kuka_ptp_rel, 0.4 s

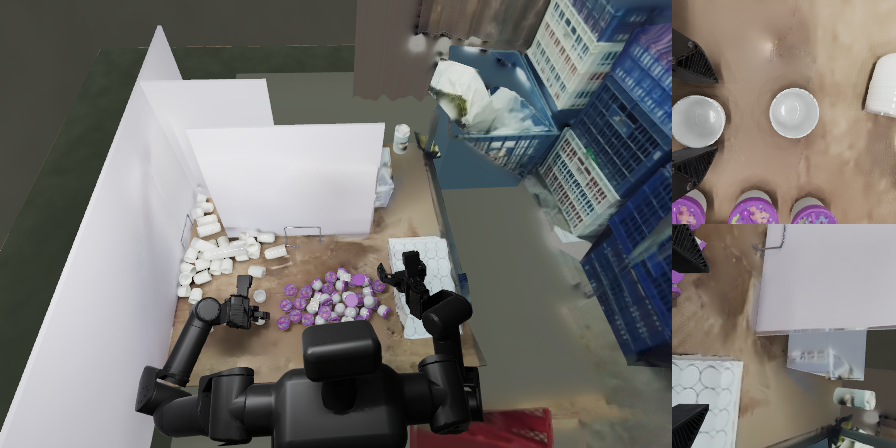R joints 1 -17 -10 -143 -48 81 -24, 478 -229 223, 81 11 -57, 13 -99 0, 108. L joints -9 48 -15 -105 106 70 56, 367 276 30, 24 -11 -96, -6 -99 10, 59. Camera -109 13 1417, 53 -3 -85, -5 -100 0

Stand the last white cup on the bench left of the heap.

L: PTP_REL {A1 -0.57, A2 1.03, A3 0.06, A4 -0.85, A5 3.66, A6 -0.12, A7 2.65}
L: GRIP(60.8)
